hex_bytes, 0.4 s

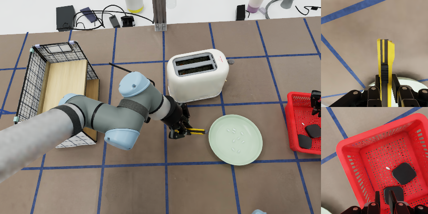R 487 663 280, -1 100 0, 89 1 -45, 16. L 58 714 244, 48 87 -15, 30 0 95, 20. Camera 799, -5 90 43, 100 6 0

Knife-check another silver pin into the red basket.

50932BA15800800800CFC800800800800800800FFF
